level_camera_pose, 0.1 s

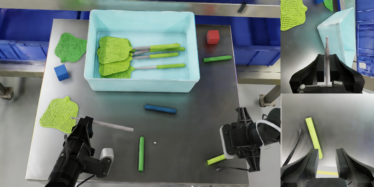R 280 792 209, -17 98 8, -10 -9 99, 30. L -108 722 241, 17 48 86, 25 -86 44, 8. Camera 842, 3 91 41, 100 -3 0
R570698302483598508490491599030 L473681310517548586525414544008

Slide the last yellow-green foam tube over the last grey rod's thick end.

R568699296478597496485500599031 L474678312519543588529412537000
